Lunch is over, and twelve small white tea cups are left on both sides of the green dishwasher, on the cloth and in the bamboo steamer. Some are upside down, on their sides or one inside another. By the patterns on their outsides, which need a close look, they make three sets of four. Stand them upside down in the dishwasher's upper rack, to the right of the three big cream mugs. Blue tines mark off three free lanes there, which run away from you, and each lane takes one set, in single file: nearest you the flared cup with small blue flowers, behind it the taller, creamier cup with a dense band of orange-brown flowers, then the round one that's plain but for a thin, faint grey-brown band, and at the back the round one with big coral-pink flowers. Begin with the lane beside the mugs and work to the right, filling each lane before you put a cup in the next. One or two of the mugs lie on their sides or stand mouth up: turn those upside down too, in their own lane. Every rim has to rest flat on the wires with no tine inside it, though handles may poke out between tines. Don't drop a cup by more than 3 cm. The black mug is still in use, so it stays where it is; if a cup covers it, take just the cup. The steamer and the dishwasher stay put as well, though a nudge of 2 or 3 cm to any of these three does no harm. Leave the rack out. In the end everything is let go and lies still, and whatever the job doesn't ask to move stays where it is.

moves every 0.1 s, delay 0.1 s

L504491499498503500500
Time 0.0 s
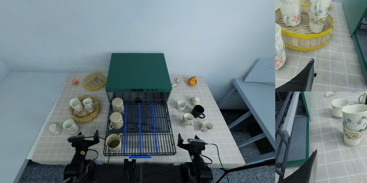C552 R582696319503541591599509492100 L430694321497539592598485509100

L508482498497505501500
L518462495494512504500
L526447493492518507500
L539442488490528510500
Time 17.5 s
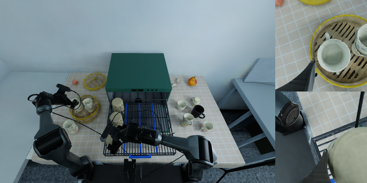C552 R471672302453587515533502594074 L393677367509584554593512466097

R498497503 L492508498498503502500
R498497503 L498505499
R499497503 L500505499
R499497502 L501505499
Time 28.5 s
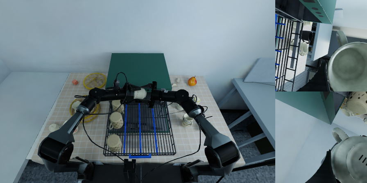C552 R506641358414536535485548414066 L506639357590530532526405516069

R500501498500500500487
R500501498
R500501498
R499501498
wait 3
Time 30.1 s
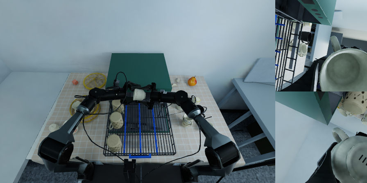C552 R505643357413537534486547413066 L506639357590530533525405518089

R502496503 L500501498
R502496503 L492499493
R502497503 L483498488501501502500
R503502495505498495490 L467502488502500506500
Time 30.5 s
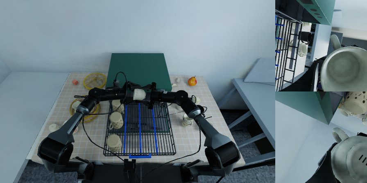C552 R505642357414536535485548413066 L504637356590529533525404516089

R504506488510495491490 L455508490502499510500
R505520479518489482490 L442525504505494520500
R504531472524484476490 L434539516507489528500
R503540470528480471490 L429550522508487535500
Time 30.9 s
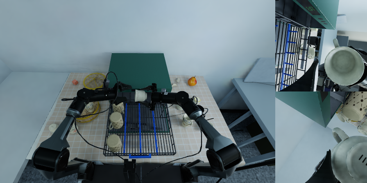C552 R507645354416543534497559419066 L490639356584537538536407512089

R503543473531477469490 L426554524508487537500
R503540479533476469490 L423553522507488538500
R503537485534475470490 L421551520506489538500
R502536490534473471490 L419548514505490538500
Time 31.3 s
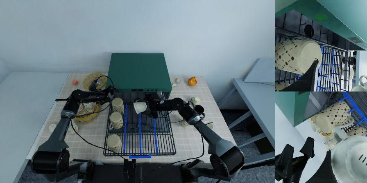C552 R507659345427562529544575451066 L464657365555563554571430510089

R500537494533472471490 L417545511504491539500
R499533496533471472490 L416543506502494539500
R497531498533470473490 L416540502501496540500
R495527500533469474490 L421537499500499539500
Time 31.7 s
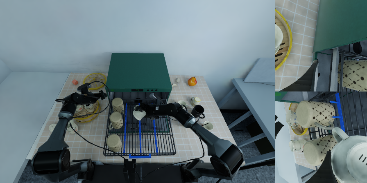C552 R507669342439573530576565497066 L438670368521577560592464513089

R492524501533468475490 L426534498499501538500
R487519503533467476490 L443528497498501530500
R483516505534466477490 L458524497498501522500
R478513505532467479490 L476517498498501512500
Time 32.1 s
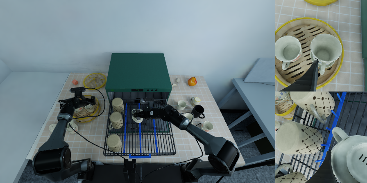C552 R504676342448578535582535545066 L419678367495579561599498512089

R473509506531467482490 L487511499499500506500
R474504505525474487490 L494507500
R477502504519480491490 L496507500
R485499503512489496490 L496506500
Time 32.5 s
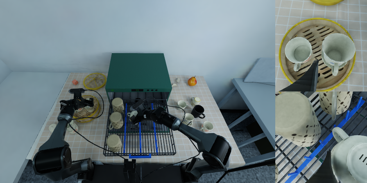C552 R498679343451578539567506574066 L417680367492579561599502511089

R491498502507494499490 L497507500
R494497502504497500490 L498506500
R494498501503498501490 L498504500
R495498501503499501490
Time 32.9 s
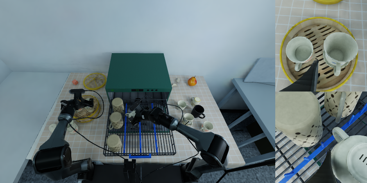C552 R497679343451577540564501577066 L416681367491579560599503511089

R495499501
R496499501
R498500500
hold
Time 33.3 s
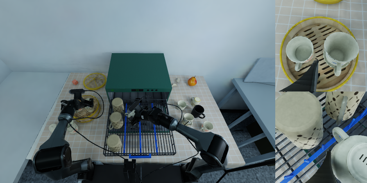C552 R496679344450576541563499578066 L416681367491579560599503511089

hold
hold
hold
hold
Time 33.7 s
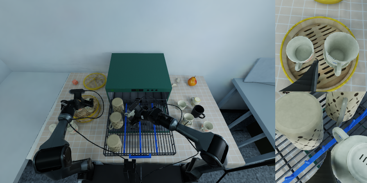C552 R495678344450576542563499578066 L416681367491579560599503511089

R501511499499500499490 L503506505500501499500
R502520499498500498490 L506512511
R501529500 L503522519501501499500
R500533501 L501530524
R499529501 L499527527
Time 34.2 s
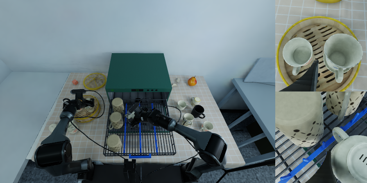C552 R496686343451577540563500578066 L415688371491580560599502512089

R499523501 L499521528503501500500
R498512502501500501490 L497515518502501501500
R497504503501500502490 L495510511502500501500
R498501503 L497503506
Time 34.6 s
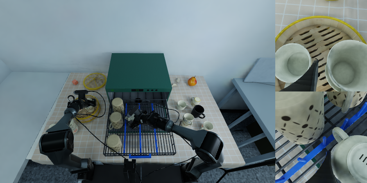C552 R495691344450576541563500578066 L414696377491580560599503512089

R500502502 L499500503
hold
hold
hold
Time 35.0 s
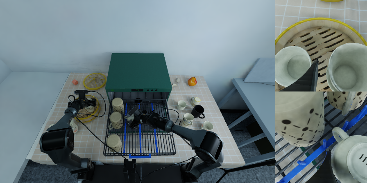C552 R494691344450576541563500578066 L414696378490579560599503512090

hold
R501502500
hold
R501502500
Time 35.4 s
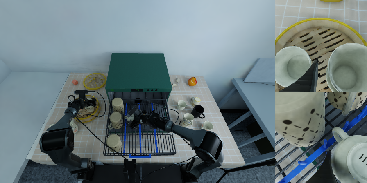C552 R494691344449576541563500578066 L414696378491579560599503512090

R501502500
hold
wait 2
R501501500500500499514 L500499500500500500464
R501501500500500499512 L500499500500500500464
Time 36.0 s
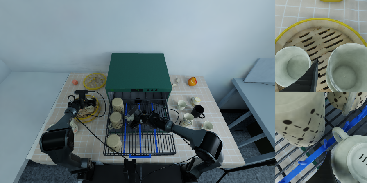C552 R494691344449576541563500578068 L414696378491579560599503512077

R501501500500500500509 L500499500500500500477
L500500501500500500489
L500500500500500500489
L500500500500500500489
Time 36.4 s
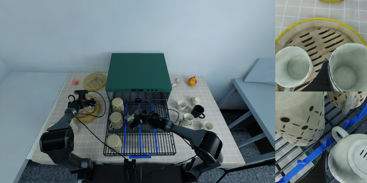C552 R495692344450576541563500578076 L414696378491579560599503512065

R501486498500500501500
R501474497500501503500
R508460496497504504500 L500489500
R513451496495507506500 L501477500501500500490
R512447497489513514500 L512462496503498494490
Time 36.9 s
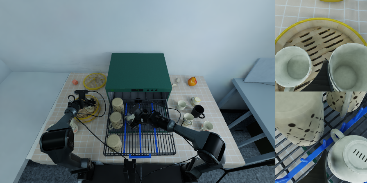C552 R496684343449576541565503576076 L414695378491580560599502512065

R508447498484519522500 L523451493504495488490
R504448501479524531500 L539445485505489476490
R502447503476527536500 L554444479506485465490
R503446505474528538500 L567447475504483456490
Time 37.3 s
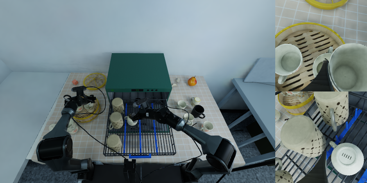C552 R499671344441570540575530558076 L421682375498578562597487519065

R504442506473527540500 L574450476502483451490
R506440508473526541500 L578452477499485449490
R507439510474525541500 L580453478496487448490
R507441509475522540500 L579452479493490448490
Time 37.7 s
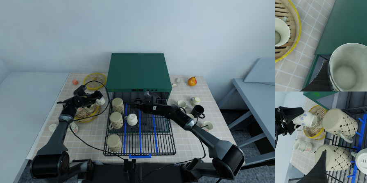C552 R501656346428554543566573519076 L444666367525572565573442536065

R507442507475520539500 L577450480491492448490
R508451505482515531500 L576454481485493448490
R508460504487511524500 L576459482480495449490
R506473502495506514500 L569464486476496452490
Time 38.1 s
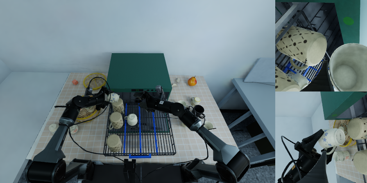C552 R503642350421537549534593485076 L468653361555557561527419552065

R503482500498502507500 L563468490474497456490
R501486498501500504500 L548477495478498466490
R501488497 L537483497483499475490
R500489496 L522489498491500486490
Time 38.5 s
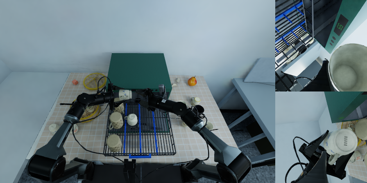C552 R504638351420533551526594480076 L486644358574543551490432573065

R500490497 L512492499496500493490
R500492497 L505493500499500497490
R500495498 L503494501
R500498498 L503495501
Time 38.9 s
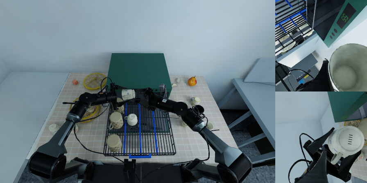C552 R504636350420530551524595482076 L490643358577541549485437577065

L503495500
L503496500
L502497500
hold
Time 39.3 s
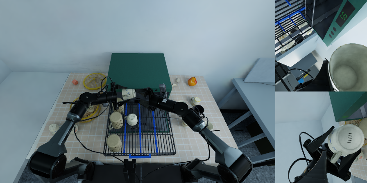C552 R504636350419530551525595482076 L490642358578540548485437576065

hold
hold
R491507503499499499515
R482513506498499499515
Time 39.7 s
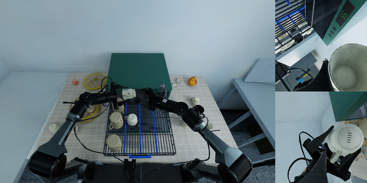C552 R504636350419530551524595482084 L490642358578540548485438577065

R473517513498499500507
R467521519
R469518520
R472514518
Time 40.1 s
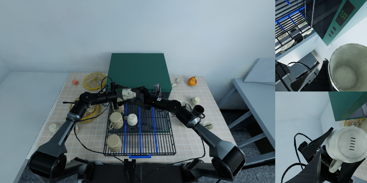C552 R497640353418531549525595481091 L490642358578540548485438577065

R484505514501502501500
R493498511502503501500
R498498507
R498500505
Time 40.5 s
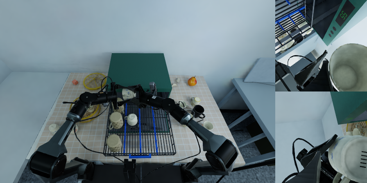C552 R493640358419529551523596482091 L490642358578540548485438577065

R498504503
R498505502
R498505502
R498505503
R498505502
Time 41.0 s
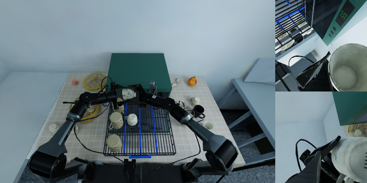C552 R493639358419528551522596482091 L490642358578540548485438577065

R498504502
R499502501
hold
hold
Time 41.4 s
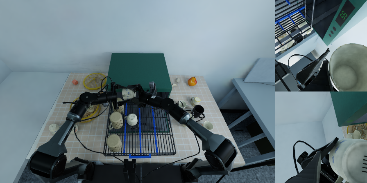C552 R492641358420529552523596482091 L490642358578540548485438577065

hold
R500500500500500500460
R500500500500500500460
R500500500500500500469
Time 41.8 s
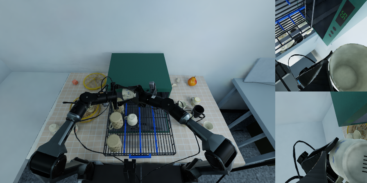C552 R492641358420529552523596482067 L490642358578540548484438577065

R500500500500500500488
R500500500500500500489
R500500500500500500489
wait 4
L500500500500500500522
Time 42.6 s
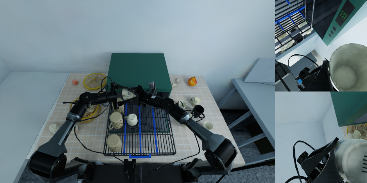C552 R492641358420529552523596482057 L490642358578540548484438577065

L500500500500500500522
L500500500500500500515
R500498499 L500502499
R500498499 L500502499
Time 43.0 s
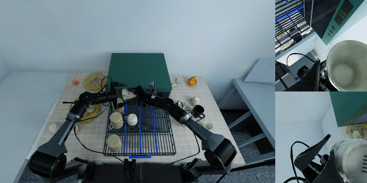C552 R492641359420530552524595481057 L490641358578539549484437576085

R500498499 L500502499
R500498499 L500502499
L491497496501499501500
L482492492502499502500
L471492487504500506500
R501498500 L463495484504501510500
R501502486503495496490 L456513494506503522500
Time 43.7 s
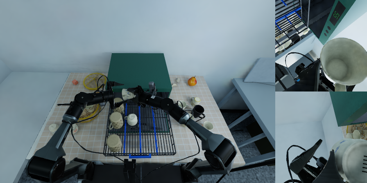C552 R492641358420530551523595481057 L485639356577539551484435574085

R500506471506490492490 L450529506507505532500
R499516449512481484490 L445543516508507542500
R497526434516474478490 L440551521507509546500
R499536427520468472490 L435554524506509548500
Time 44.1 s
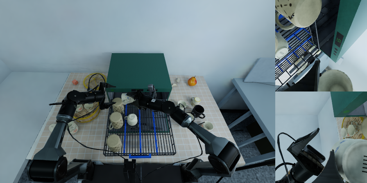C552 R491643349417534545534594492057 L470646359563558552509428568085

R501542426523465469490 L431553524504510547500
R506544432525464469490 L430551521502512547500
R509543437526463469490 L430548518500514546500
R513542446527463470490 L429547513496517545500
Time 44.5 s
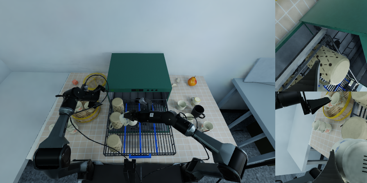C552 R491655326419553523558575531057 L450664366534580549552440561085

R515541452528463471490 L429547510493518544500
R516543461528464471490 L431547506490519541500
R516544467528464471490 L433546503489520538500
R511538476528465473490 L447537500490517529500
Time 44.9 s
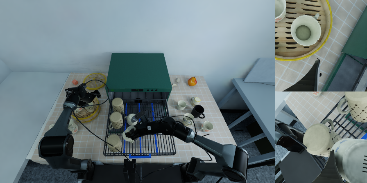C552 R494669309434575511553535577057 L426681370500592539586480547085

R506533483527467476490 L461530498491513521500
R502525490521474481490 L477517498494508512500
R499516494516480487490 L487509498497504507500
R499509497509489492490 L492505498498502504500
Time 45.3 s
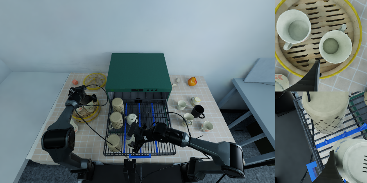C552 R496677304449585512529504596057 L418688370489594534592497538085

R499506498504494496490 L494504498
R500504500501498497490 L495504497
R500503500 L495504497
R500503500 L496504498
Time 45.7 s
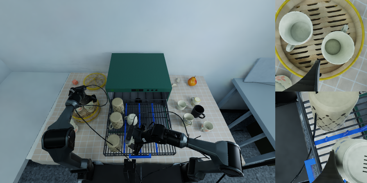C552 R496677303450586513525500597057 L418688370488594533593498537085

R501504500 L497503499
R501503500 L498501499
R500502500
hold
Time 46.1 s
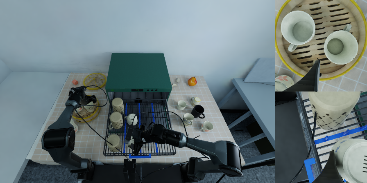C552 R496678303451586512525500597057 L417689369487594533593500537085

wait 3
R498507499499500501490 L502507504500497499500
R497515498 L503515507500495499500
R496524498498501501490 L500528512500492499500
R496531499 L498538516500490500500
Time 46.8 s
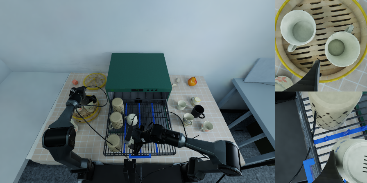C552 R495681303452587512524500597057 L416693371486594532591500541085

R497529499 L494538515501492500500
R498524499 L491534512501494500500
R499515500500501501490 L493523509501497500500
R500508501501500500490 L496514506
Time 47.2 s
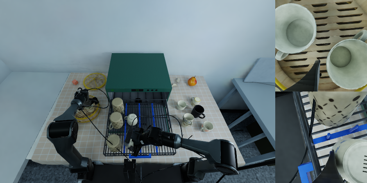C552 R495689303452587512524501597057 L415704374484594530589500547085

R500504501 L498506504
R501503501 L500503502
R501503501
R500503500
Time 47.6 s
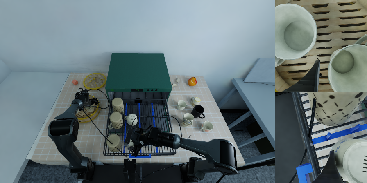C552 R495690303452587512524500597057 L414706375484594531588500547085

R500503500
R501503500
R501502500
hold
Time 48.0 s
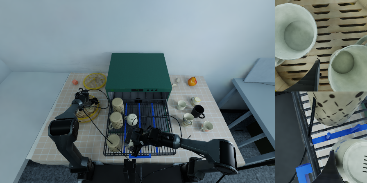C552 R495690303452587512524500597057 L414706375483594531588500548085

hold
hold
hold
R500500500500501500514 L500500500500500500467
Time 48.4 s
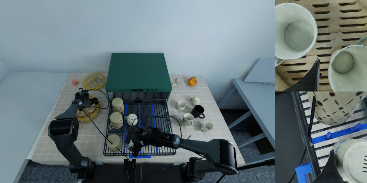C552 R495690303452587512524500597057 L414706375483594531588500548085

R500500500500500500512 L500500500500500500467
R500500500500500500508 L500500500500500500480
L500500500500500500490
L500500500500500500490
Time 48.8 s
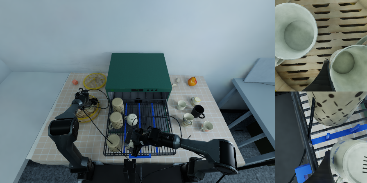C552 R495690304452587512524500597068 L414706376483594531588500548064

L500500500500500500490
R505490501500501501500
R509479502
R516468500497504502500 L501489500501500499490
R521461498493507503500 L502478501502499498490
R524467501485516506500 L502460500
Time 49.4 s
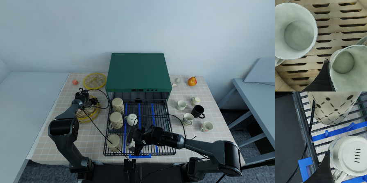C552 R498683303450586513527501596068 L414706375484594530588500548064

R524474503477523508500 L502443501
R518478508472530512500 L510430496504499497490
R513479511469533514500 L519424489505499494490
R510477514468535517500 L534432475506496487490
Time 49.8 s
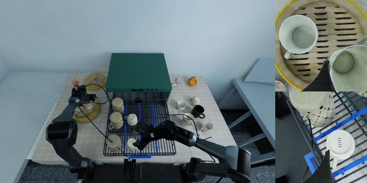C552 R504675306444582508548525584068 L414691375484594531587498550064

R509474517467535519500 L547441465507494481490
R509470519468534522500 L560450461508492474490
R509467521469533524500 L567456460508492470490
R510462524470533526500 L573462461507492467490
